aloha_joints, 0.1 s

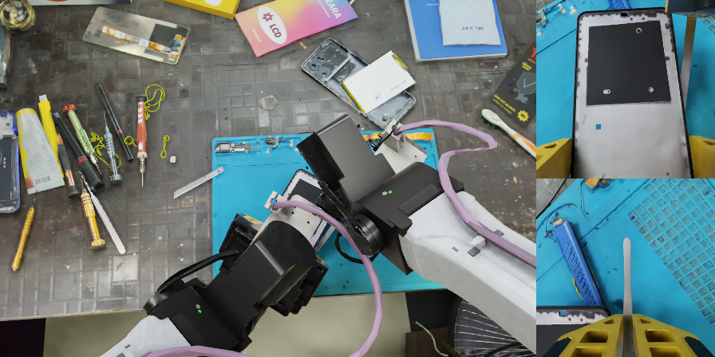R joints 30 88 49 -35 15 67, 283 -112 61, 36 -8 -93, -60 -78 -16, 6. L joints -51 83 32 0 -10 -12, 232 -14 50, 52 -37 -77, -58 -81 -1, 73. Camera 99 15 699, 33 -2 -94, -7 -100 0
[-0.895, 1.454, 0.556, -0.007, -0.178, -0.211, 0.78, 0.532, 1.539, 0.861, -0.613, 0.254, 1.173, 0.06]

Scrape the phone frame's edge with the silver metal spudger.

[-0.894, 1.454, 0.556, -0.005, -0.179, -0.211, 0.34, 0.536, 1.521, 0.879, -0.617, 0.269, 1.182, 0.00]
